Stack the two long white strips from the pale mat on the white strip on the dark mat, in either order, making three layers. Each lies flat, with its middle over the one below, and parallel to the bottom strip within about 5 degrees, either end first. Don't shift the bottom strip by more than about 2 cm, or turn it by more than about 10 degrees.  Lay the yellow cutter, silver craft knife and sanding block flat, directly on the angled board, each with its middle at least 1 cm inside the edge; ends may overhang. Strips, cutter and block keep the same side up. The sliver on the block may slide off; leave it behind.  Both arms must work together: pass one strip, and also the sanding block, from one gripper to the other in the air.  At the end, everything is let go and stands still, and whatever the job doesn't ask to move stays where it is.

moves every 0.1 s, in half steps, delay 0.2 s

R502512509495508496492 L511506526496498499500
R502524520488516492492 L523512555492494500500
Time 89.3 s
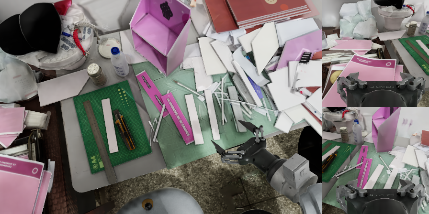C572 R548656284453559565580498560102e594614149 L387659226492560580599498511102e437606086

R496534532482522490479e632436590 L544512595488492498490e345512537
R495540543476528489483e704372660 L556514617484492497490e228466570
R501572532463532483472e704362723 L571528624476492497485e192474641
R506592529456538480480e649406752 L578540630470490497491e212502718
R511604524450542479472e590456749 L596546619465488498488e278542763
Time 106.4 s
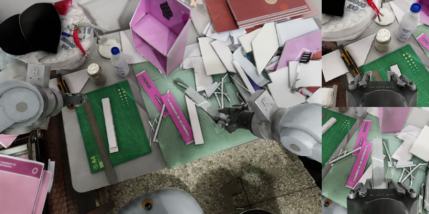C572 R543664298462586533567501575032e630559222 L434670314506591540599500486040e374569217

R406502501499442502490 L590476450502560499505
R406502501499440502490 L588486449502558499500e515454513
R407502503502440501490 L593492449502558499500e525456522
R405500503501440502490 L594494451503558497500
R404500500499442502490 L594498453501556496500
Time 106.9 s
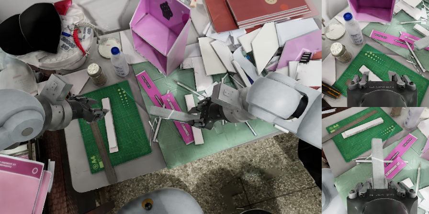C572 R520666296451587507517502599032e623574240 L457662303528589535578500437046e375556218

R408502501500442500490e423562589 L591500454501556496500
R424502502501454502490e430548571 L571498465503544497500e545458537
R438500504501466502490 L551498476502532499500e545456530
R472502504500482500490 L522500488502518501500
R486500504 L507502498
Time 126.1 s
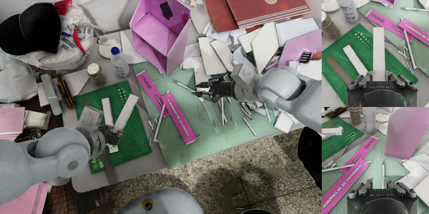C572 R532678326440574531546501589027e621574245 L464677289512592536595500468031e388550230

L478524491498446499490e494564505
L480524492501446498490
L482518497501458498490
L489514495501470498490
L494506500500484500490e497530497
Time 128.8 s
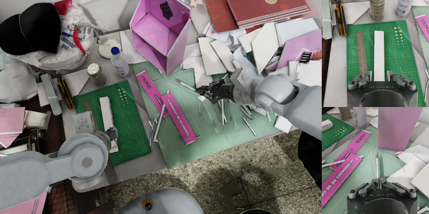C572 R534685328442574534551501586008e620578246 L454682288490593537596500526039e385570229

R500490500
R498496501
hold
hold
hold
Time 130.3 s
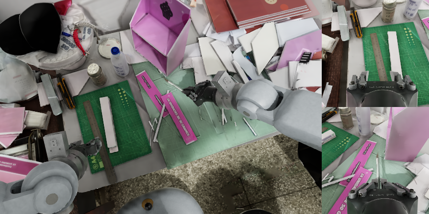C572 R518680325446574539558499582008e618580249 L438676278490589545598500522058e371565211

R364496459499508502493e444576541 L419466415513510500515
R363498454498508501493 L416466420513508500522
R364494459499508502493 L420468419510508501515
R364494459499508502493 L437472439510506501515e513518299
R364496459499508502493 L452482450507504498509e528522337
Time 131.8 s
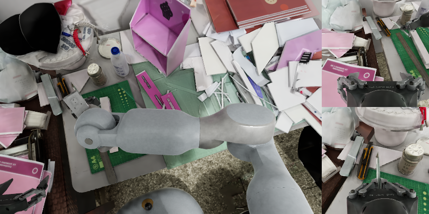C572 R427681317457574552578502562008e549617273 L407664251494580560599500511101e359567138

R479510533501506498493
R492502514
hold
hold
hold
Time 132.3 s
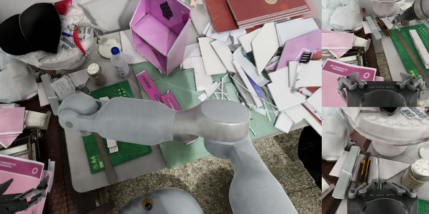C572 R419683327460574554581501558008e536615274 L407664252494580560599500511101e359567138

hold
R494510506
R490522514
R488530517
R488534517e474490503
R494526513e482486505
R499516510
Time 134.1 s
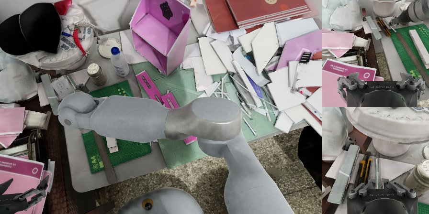C572 R417687330461574554581500558018e533613275 L407664252494580560599500511101e359567138

R546448437499498502518
R555454429499498502530e567492506
R552452426499498502521e563490505
R555452429500498500530
R553452428499498502520
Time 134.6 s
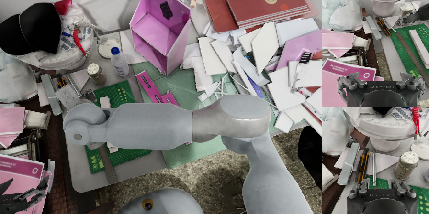C572 R429675317461574555582500558050e547612277 L407664252494580560599500511101e359567138

R543462442499498502522
R533472454499498502513
R516484476499500502508
R505494489
hold
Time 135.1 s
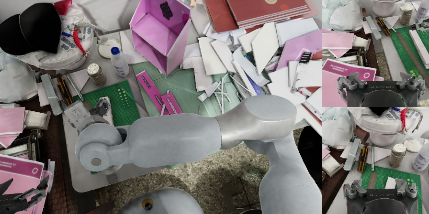C572 R440666304460574555581500558083e558611276 L407664252494580560599500511101e359567138

hold
hold
hold
hold
hold
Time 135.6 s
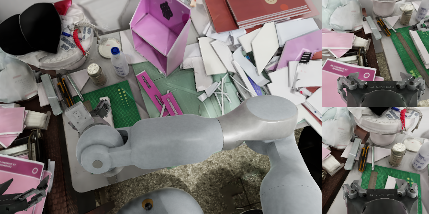C572 R440665303460574555581501558084e558611276 L407664252494580560599500511101e359567138

hold
hold
hold
hold
hold
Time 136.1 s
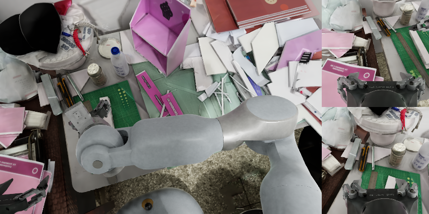C572 R440665303460574554581501558084e558611276 L407664252494580560599500511101e359567138

hold
hold
hold
hold
hold
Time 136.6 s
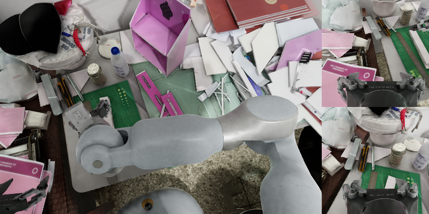C572 R440665303460574554581501558084e558611276 L407664252494580560599500511101e359567138

done
